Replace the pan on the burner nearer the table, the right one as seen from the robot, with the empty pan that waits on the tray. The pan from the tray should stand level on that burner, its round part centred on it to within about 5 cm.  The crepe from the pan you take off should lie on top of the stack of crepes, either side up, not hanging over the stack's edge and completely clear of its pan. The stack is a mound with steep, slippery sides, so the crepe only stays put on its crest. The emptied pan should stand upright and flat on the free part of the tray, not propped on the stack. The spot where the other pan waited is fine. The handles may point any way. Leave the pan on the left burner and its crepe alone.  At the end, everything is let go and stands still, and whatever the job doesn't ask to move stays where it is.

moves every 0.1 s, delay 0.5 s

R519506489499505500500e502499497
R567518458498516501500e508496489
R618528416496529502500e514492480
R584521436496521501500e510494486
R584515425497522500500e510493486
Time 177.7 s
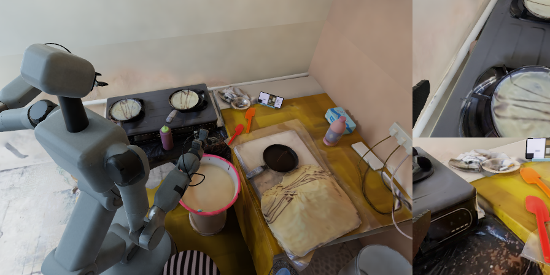C549 R505763488538525589592500461101e434757340 L354723550567558547556501417100e259692434

R596511404498528501500e513491483
R584508409497525499500e512492485
R532503462499510499500e504496494
R506503492
hold
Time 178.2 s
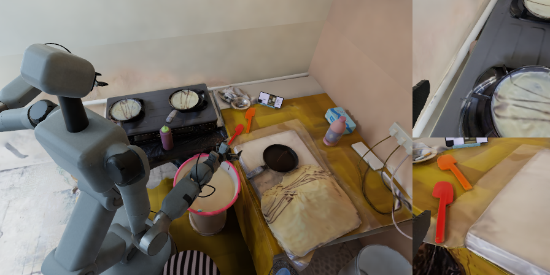C549 R541770463563529572575500434101e438755335 L354723550567558547556501417100e259692434

hold
hold
R498500495
R496500492500501500500
R495499492
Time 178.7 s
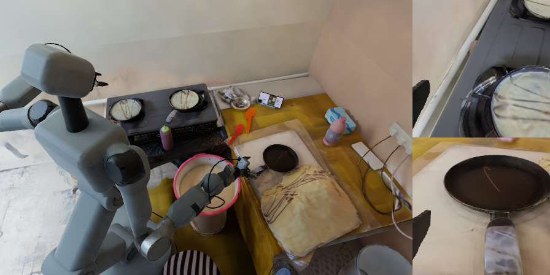C549 R565773437579530553556498417101e441752330 L354723550567558547556501417100e259692434

R495498494500502500500
R496498494
R495498495e498496493
R496499493500501500500e499495491
R497499497
R498499500
hold
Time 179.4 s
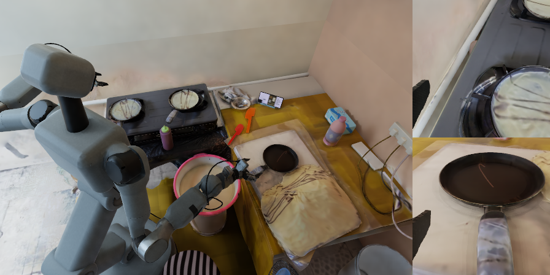C549 R563773434580530552555498416101e439752328 L354723550567558547556501417100e259692434

hold
hold
R504503504500500501491
R509508507500500501491
R514513510499500501479
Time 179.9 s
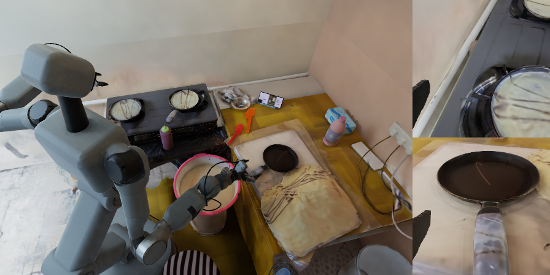C549 R562773432581530551554498416101e439751327 L354723550567558547556501417100e259692434

R517517512499500501484
R519518513499500502475
R518519513499500502483
R515519511499500501481
R512520509499500501489
R509521506499500501491
R506518504500500500495
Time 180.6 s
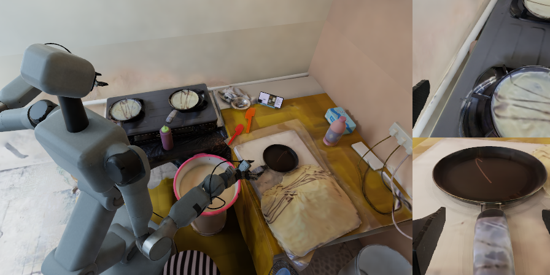C549 R568778436580532550554498416078e443752331 L354723550567558547556501417100e259692434

R503513502
R501507501499500500467
R499502501500500500468
R499501501500500500477
R500501501500500500484
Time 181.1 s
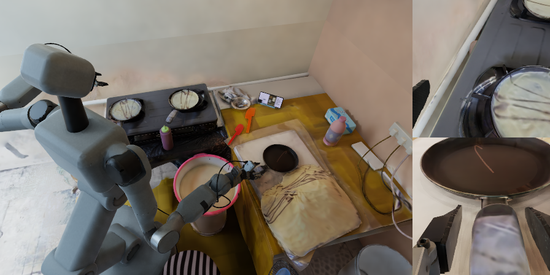C549 R575787440580534550554499416055e449754337 L354723550567558547556501417100e259692434

R500501501500500500484
R499501501500500500484
R499489501
R499477500
R501479500
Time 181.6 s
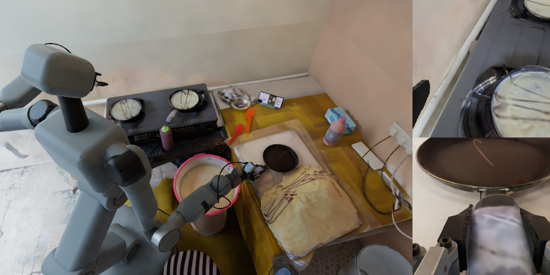C549 R575789440580534550554498416037e450754338 L354723550567558547556501417100e259692434

R503485500
R502493500
R502493500
R503493500
R503493501
R502495500
R501496501
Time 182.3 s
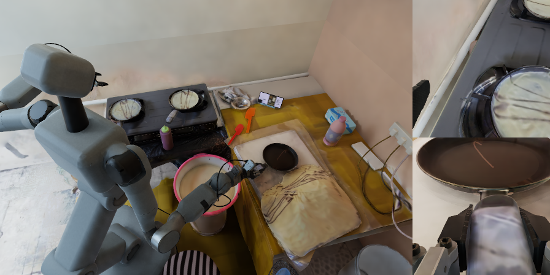C549 R574785440579535550554498416037e450754337 L354723550567558547556501417100e259692434

R501497500
hold
hold
hold
hold
R490500502500496500490
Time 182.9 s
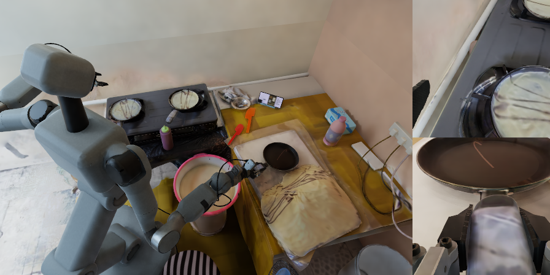C549 R575784440580534550554498416037e450754337 L354723550567558547556501417100e259692434

R481500503500491500490
R470501502500486500490
R465501501500484500490
R478502500499490500490
R478502501499490500490
R469501505500485500490
R465503505500482500490
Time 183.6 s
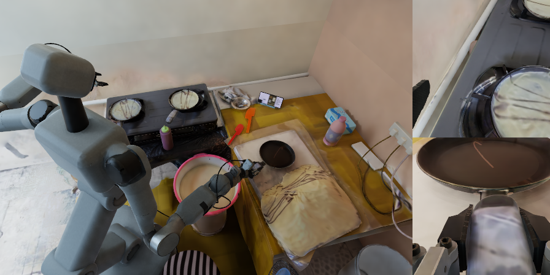C549 R569783442575533557561499421037e449752333 L354723550567558547556501417100e259692434

R467504505500482500490
R480513502500489500490
R491523499499496501490
R496522498
R498512499
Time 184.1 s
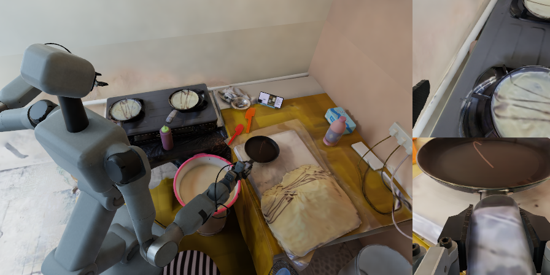C549 R554782445558533575580499439037e450746321 L354723550567558547556501417100e259692434

R500505500500500500525
R499503500500500501525
R498505499499500501520
R498507498499500501505
R498507498
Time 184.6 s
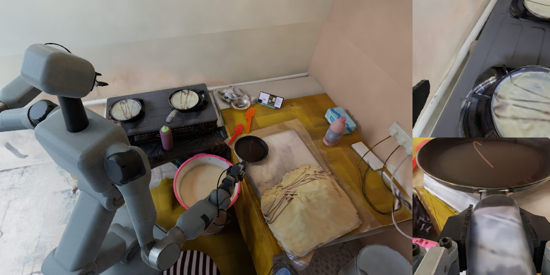C549 R547787446547533582587498451037e452742318 L354723550567558547556501417100e259692434

R498507498
R498505499
R498490498499500501507
R498474498500500501507
R498453494501500499539
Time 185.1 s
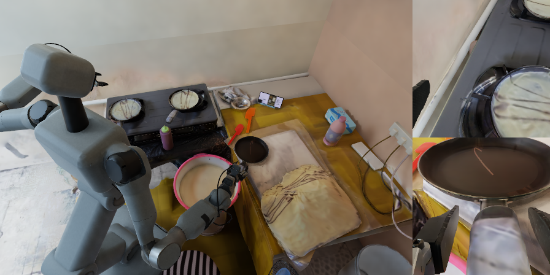C549 R547787446547532583587498451060e452742318 L354723550567558547556501417100e259692434

R494446488500500499535
R495464492501500498524
R498485499501500498507
hold
hold
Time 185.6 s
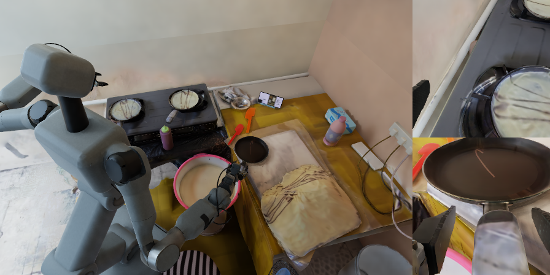C549 R546782445546534582587500451071e452741316 L354723550567558547556501417100e259692434

hold
hold
R499500502e501501501
R497502509501501501500e501503504
R493503519503501502500e503507509
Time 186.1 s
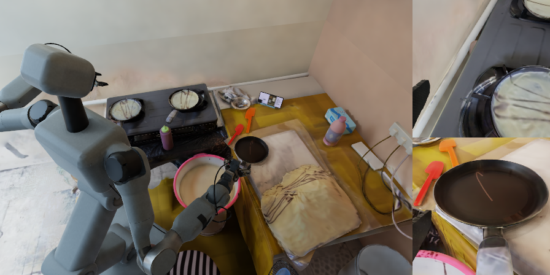C549 R545771442547533582587499451100e450738311 L354723550567558547556501417100e259692434

R487503530504501503500e504511514
R482504538505502504500e505514519
R476503547505502505500e506516523
R469501555506502506500e508517527
R463498561506501506500e510518532
R455496565505500506500e511518536
R449492568505500506500e512517539
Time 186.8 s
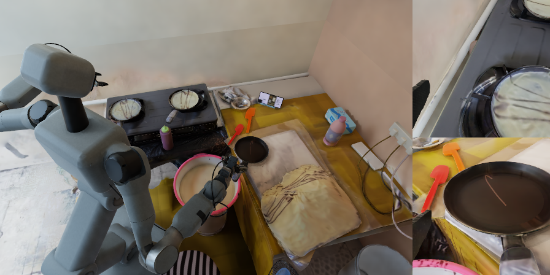C549 R541773450548531582586503448100e452741316 L354723550567558547556501417100e259692434

R441488569505498506500e513515542
R435484567504497505500e514513545
R431481562502497504500e516510547
R426478557501496503500e517507549
R424477550501495501500e517504549
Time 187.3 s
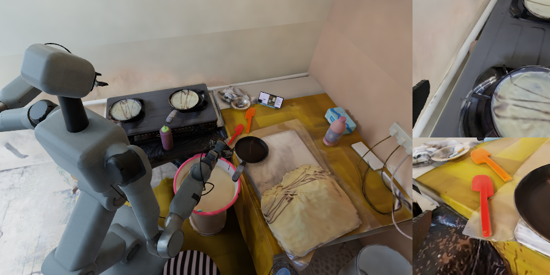C549 R525774478549530582582516445100e456749330 L354723550567558547556501417100e259692434

R425477542500495499500e516501549
R427478533498495497500e516497549
R431478526498494496500e516494548
R436480518498494494500e516491545
R444483510498495493500e514489542
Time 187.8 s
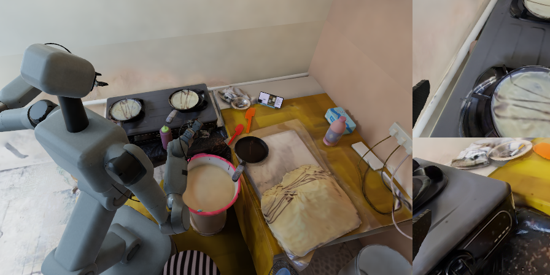C549 R492766508545531584582523448100e463754353 L354723550567558547556501417100e259692434

R450486505498496492500e513488539
R459488501498497492500e511487535
R465490499498496492500e510487530
R474492497499497492500e509488525
R481494496499498493500e507490520
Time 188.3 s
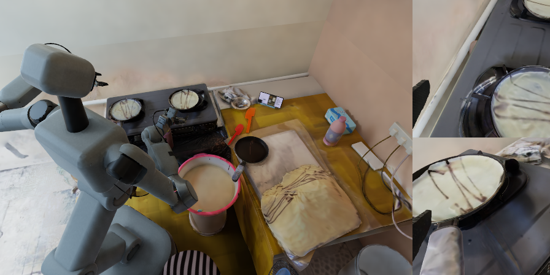C549 R459757521541531585587515452100e471752377 L354723550567558547556501417100e259692434

R487496497499499495500e505492515
R492497499e503495509
R496499500e502498504
hold
hold
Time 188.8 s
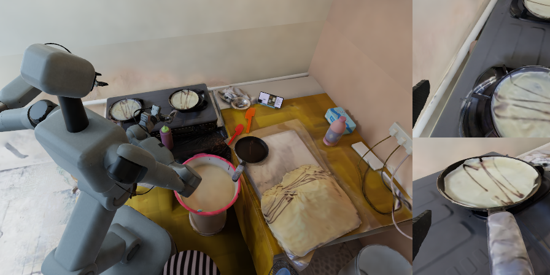C549 R442753520542529586590501456100e476747392 L354723550567558547556501417100e259692434

hold
hold
R506503505496498502492
R511505509492497503492
R521502514490497504478
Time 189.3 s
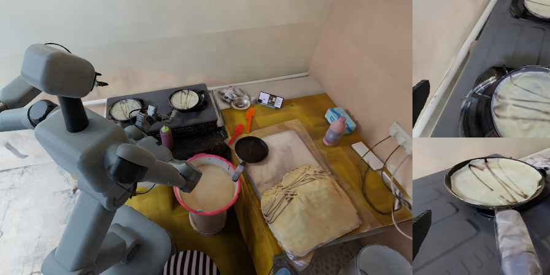C549 R438752519542528586590498456100e477745396 L354723550567558547556501417100e259692434

R521504517487496506482e508494502
R525506518487496506473e509491504
R524511518488497506482
R519517512493499503484
R511520506497500501492e510491502
R504525500498500500492e509493500
R503522500499500499495
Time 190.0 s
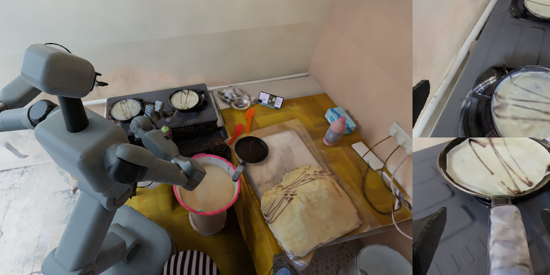C549 R444757525532548582593498464076e481741397 L354723550567558547556501417100e259692434

R502514500500500499476
R502507499500500500478
R501502499500500500485
R501501500500500500495
R501501500500500500495
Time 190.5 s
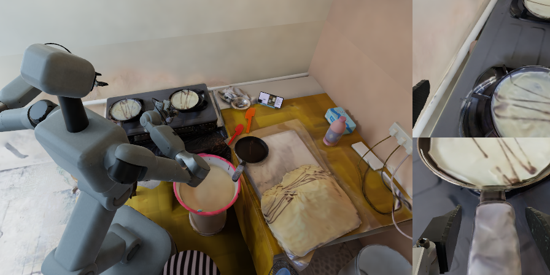C549 R449766529528557577594499466055e485737399 L354723550567558547556501417100e259692434

R501501499500500500495
R507501498500494500505
R514501496500488500500
R519499495499486499500
R518498496500488499500e533470483
R512498498500493499500e523476491
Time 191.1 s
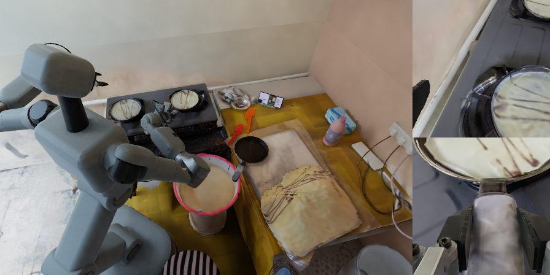C549 R450768529528556578594499467037e486737397 L354723550567558547556501417100e259692434

R510498499500493499500
R507498500500492500500
R512499499500494499500
R511499500500495499500
R508499500500497499500
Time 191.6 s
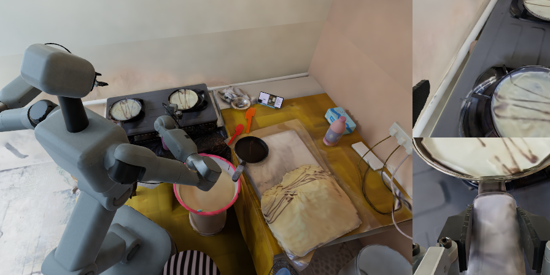C549 R456769527513557581599499485037e498728389 L354723550567558547556501417100e259692434

R506499500500499499516e506490501
R502499501500500500516e504492502
R501499501500500500512
hold
hold
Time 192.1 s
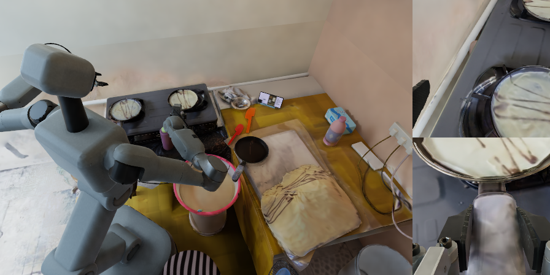C549 R459769527503557582600499497037e504722385 L354723550567558547556501417100e259692434

hold
hold
R500499502507500499500
R500498504513500499500
R499506500513500500500
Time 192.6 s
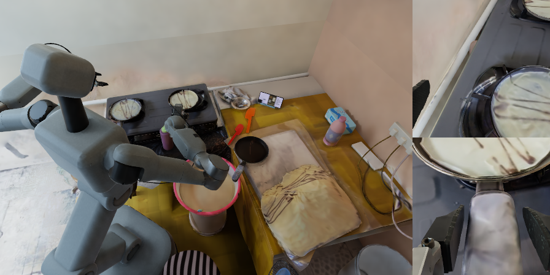C549 R460769527503557582600499497052e505720385 L354723550567558547556501417100e259692434

R500505501514500500500
R501506499507500500500
R502508497
hold
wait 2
R500503500502500500500
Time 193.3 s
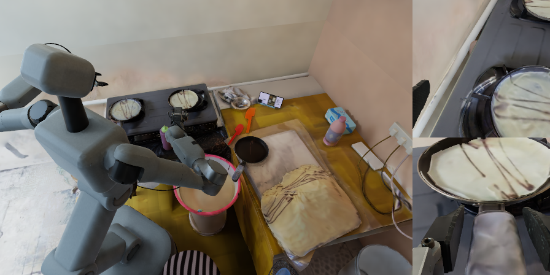C549 R460767529503537593600498497052e503723381 L354723550567558547556501417100e259692434

R500507500503500500500
R499509499501500500469
R497505499500500500469
R498500500500500500478
R498500500500500500483
R498500500500500500483
R498500500500500500483
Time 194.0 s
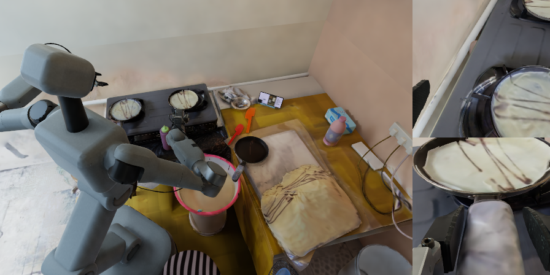C549 R460769529504534594600498497047e503724380 L354723550567558547556501417100e259692434

R498482500
R498464500
R500468502
R501480504503500500490
R501494501
R501495501
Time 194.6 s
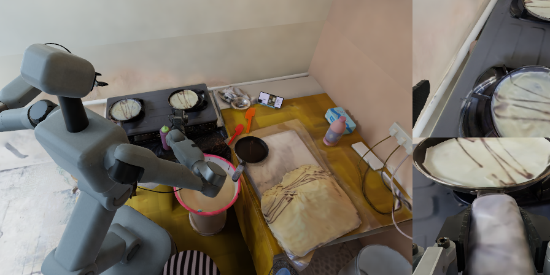C549 R460769528504535594600498497039e503724380 L354723550567558547556501417100e259692434

R500495501
R500495501
R500495501
R501496501
R501497501
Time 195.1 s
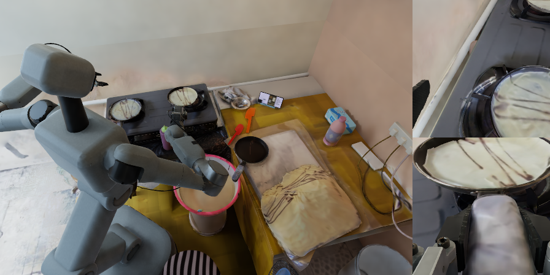C549 R460762528504535594600498497039e504722380 L354723550567558547556501417100e259692434

R501498501
hold
hold
hold
hold
hold
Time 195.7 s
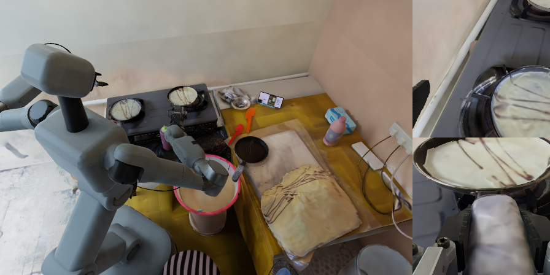C549 R460761528504535594600498497039e504722379 L354723550567558547556501417100e259692434

R500499501e500501499
R500497501501500502490e498504498
R499495501502501504490e495508495
R499494500502502506490e492513493
R500490500502503508490e489517490
R502487500503503509490e486520487
R507486498504504510490e484522484
R514487495504506511490e481524481
R521488493504508511490e478525478
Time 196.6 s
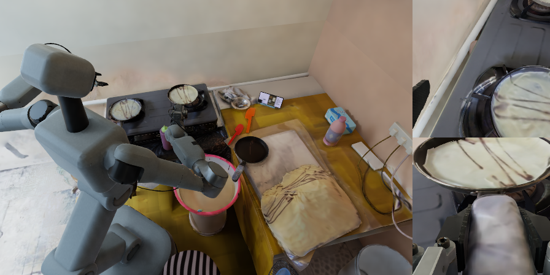C549 R460759529504533594600502495039e503724378 L354723550567558547556501417100e259692434

R528489489504509512490e475525475
R536491484504510512490e473524471
R546495478504512511490e471522468
R553500471503513510490e469520465
R559505462503514509490e467517463
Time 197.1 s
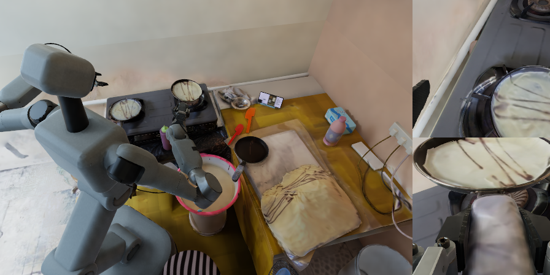C549 R466752528507527596597518488039e495734370 L354723550567558547556501417100e259692434

R564508454502515508490e465514461
R567512446501516507490e464510460
R568514437500516506490e464506459
R568517429499516504490e464502459
R565517423498517503490e464498460
